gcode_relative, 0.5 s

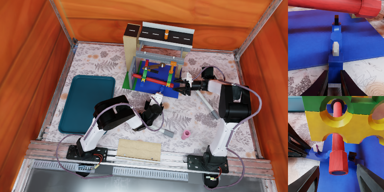R 405 -131 82, 12 94 -31, 99 -10 7, 49. L 339 -40 26, 90 -28 -34, -29 -96 0, 17. Camera -135 19 940, 47 2 -88, 8 -100 2

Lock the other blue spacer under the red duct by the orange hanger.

T1 G91 G1 X0.8 Y4.8 Z-2.1 A-0.1 B-0.1 C-0.1 S49.0
T2 G91 G1 X0.0 Y0.0 Z0.0 A0.0 B0.0 C0.0 S0.0
